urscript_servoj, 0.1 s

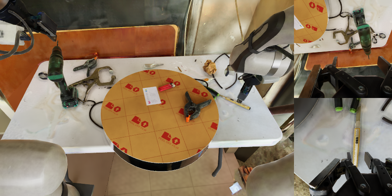R joints 0 14 -7 -137 3 150 110, 497 -372 45, -1 0 -100, 87 -50 -1, 37. L joints 5 -62 6 -158 1 127 8, 354 361 396, 50 0 -87, -2 100 -1, 88. Camera -116 -4 694, 66 7 -75, 10 -100 -1
servoj([-0.0076, 0.2466, -0.1240, -2.3863, 0.0456, 2.6235, 1.9232]) # right
rq_move(149) # right
servoj([0.0819, -1.0836, 0.1072, -2.7627, 0.0165, 2.2092, 0.1318]) # left
rq_move(0) # left

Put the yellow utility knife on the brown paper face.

servoj([-0.0046, 0.2978, -0.1262, -2.3855, 0.0510, 2.6726, 1.9366]) # right
rq_move(148) # right
